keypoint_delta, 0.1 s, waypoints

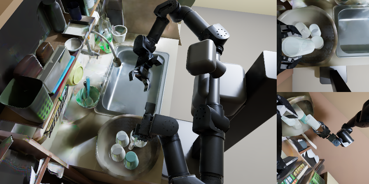R 1 918 584, -20 0 -98, -68 -72 14, 107. L 20 991 339, -6 99 11, 97 9 -24, 59. Camera 1336, 0 85 52, 100 0 0

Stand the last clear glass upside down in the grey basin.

R499500500499497502504504499 L502505502492498494519505485
